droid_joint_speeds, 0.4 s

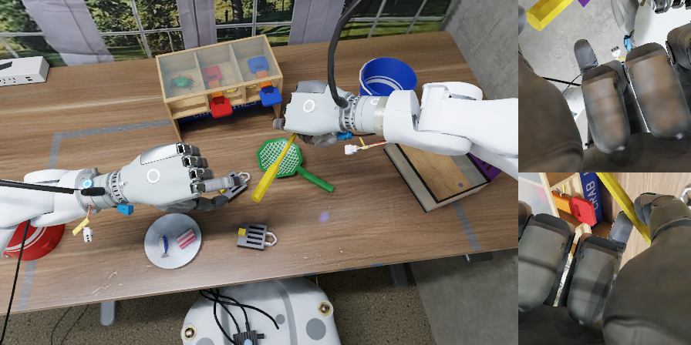R joints -34 -65 -23 -121 -45 30 28, 519 -123 227, 46 -8 -88, -61 -76 -25, 6, tips -50 -154 229, -48 -166 229, -23 -143 136, -2 -144 133, 17 -150 125. L joints 35 49 26 -98 79 -61 48, 402 19 258, 29 -71 -64, 17 -62 77, 42, tips -81 138 220, -81 189 222, -45 148 126, -24 151 123, -4 157 116. Camera 158 3 772, 46 -6 -89, -15 -99 -1

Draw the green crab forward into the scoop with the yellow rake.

[0.34, 0.06, -0.18, 0.09, 0.01, 0.29, 0.27, 1.00, 0.000, 0.000, 0.000, 0.000, 0.000, 0.000, 0.000, 0.000, 0.000, 0.000, 0.000, 0.000, 0.000, 0.000, 0.000, -0.28, 0.00, 0.15, -0.35, 0.34, 0.03, -0.19, 0.54, 0.000, 0.000, 0.000, 0.000, 0.000, 0.000, 0.000, 0.000, 0.000, 0.000, 0.000, 0.000, 0.000, 0.000, 0.000]
